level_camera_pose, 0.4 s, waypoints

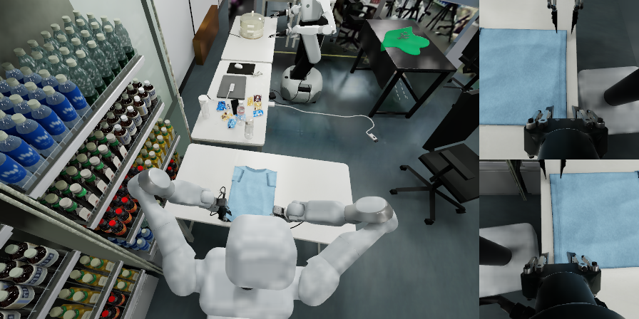R 163 1275 420, -40 91 7, 20 1 98, 40. L -50 1277 456, 41 91 -6, -13 0 -99, 39. Camera 1309, 0 82 57, 100 0 0
R541819355460591507520501598040 L488819364541591494487500401039

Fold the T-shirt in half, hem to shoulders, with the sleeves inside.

R541821354460592506517501599040 L488821363541591493485500401040
